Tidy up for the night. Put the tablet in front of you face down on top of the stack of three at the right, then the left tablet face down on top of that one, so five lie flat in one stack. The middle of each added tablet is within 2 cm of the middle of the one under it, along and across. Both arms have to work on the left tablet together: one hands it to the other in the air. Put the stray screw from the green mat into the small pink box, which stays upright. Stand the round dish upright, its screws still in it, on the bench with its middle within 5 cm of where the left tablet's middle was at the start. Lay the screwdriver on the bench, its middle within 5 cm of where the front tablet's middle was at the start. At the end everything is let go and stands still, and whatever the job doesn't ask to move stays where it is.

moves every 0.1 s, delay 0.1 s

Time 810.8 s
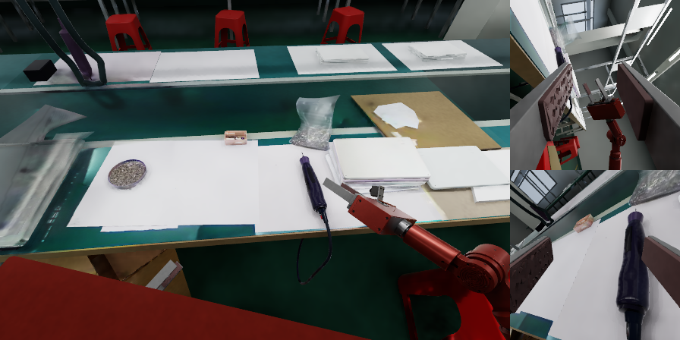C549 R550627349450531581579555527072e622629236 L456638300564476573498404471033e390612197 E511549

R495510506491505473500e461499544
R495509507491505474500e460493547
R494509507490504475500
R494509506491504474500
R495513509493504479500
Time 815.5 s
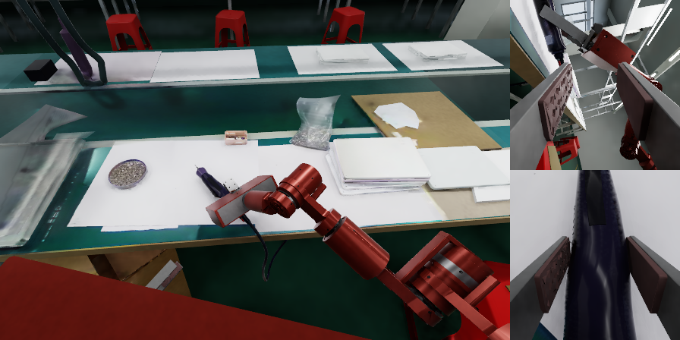C549 R474648353454570555577501564043e567608276 L456638300564476573498404471033e390612197 E511549

R497511499
R499508500
R500503501
hold
hold
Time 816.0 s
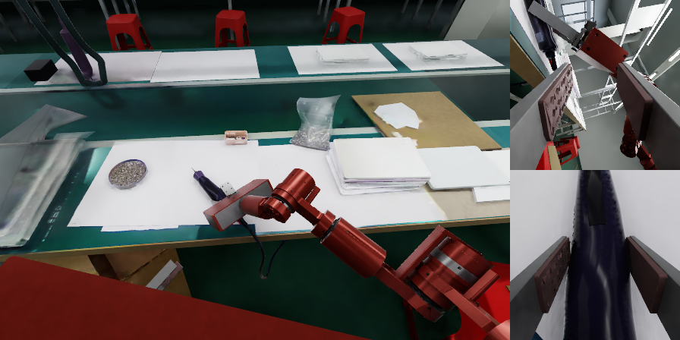C549 R473651353454569555577500564043e567607278 L456638300564476573498404471033e390612197 E511549

hold
R499500500500499500522
R499500499500499500522
R501496498500500500516
R502491498
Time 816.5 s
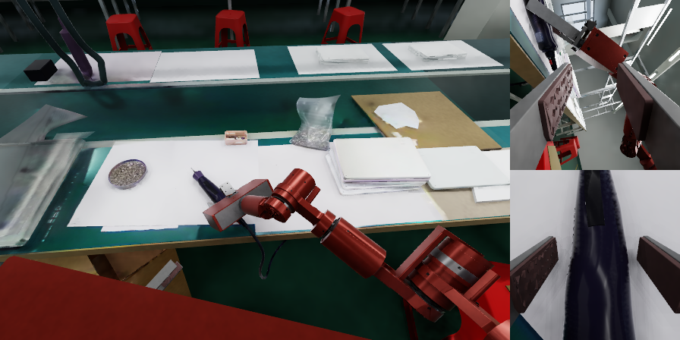C549 R472650353453569555576501564064e567607277 L456638300564476573498404471033e390612197 E511549

R504483495e498506494
R507477493e500507494
R510470488
R512462485
R511468488
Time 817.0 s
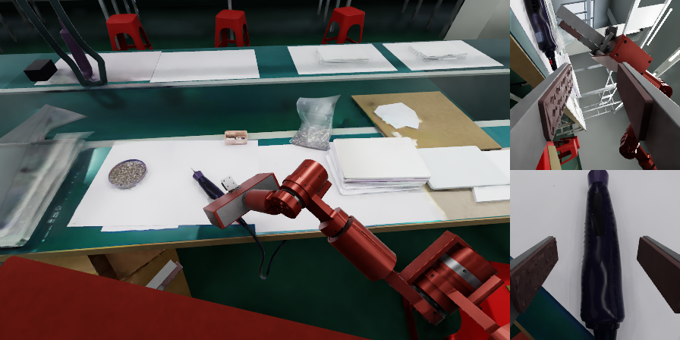C549 R477636347453569555577501564064e569608277 L456638300564476573498404471033e390612197 E511549

R509475491
R505488496
R501497499e498503497
Re497503496
hold
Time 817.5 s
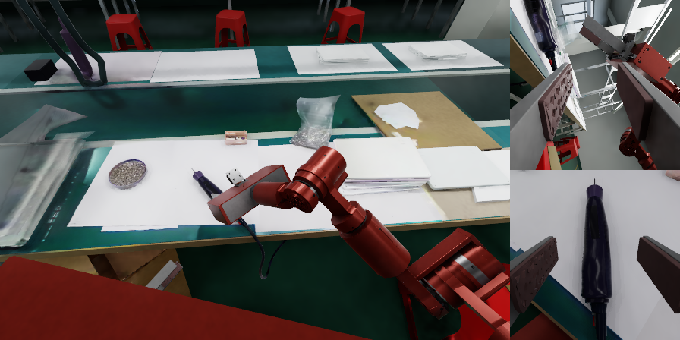C549 R480630346454569555577501564064e570607278 L456638300564476573498404471033e390612197 E511549

hold
hold
hold
hold
hold
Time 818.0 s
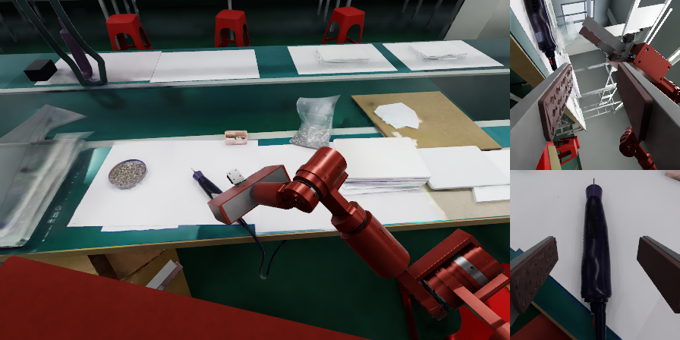C549 R480630346454569555577501564064e570607278 L456638300564476573498404471033e390612197 E511549

hold
hold
hold
hold
hold
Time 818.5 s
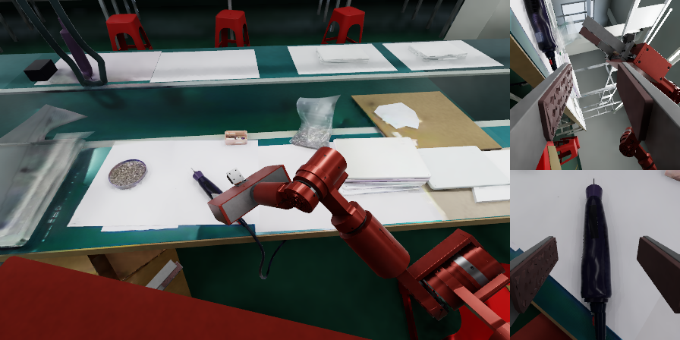C549 R480630346454569555577501564064e570607278 L456638300564476573498404471033e390612197 E511549

hold
hold
hold
hold
hold
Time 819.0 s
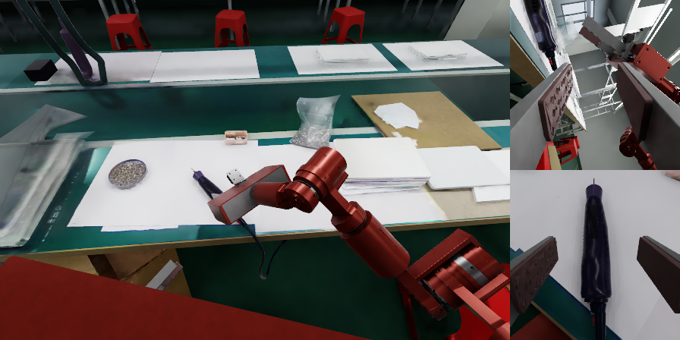C549 R480630346454569555577501564064e570607278 L456638300564476573498404471033e390612197 E511549

done
